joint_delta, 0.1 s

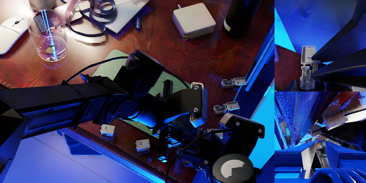R joints 39 86 16 43 29 39, 311 -152 31, 89 12 -44, 7 92 39, 17. L joints -40 129 86 -7 42 40, 328 -130 14, -9 -82 -57, -100 10 1, 30. Camera 0 1 704, 52 -2 -85, 1 -100 3

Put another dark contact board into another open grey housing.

R501498500498509503495 L499500499510490495501
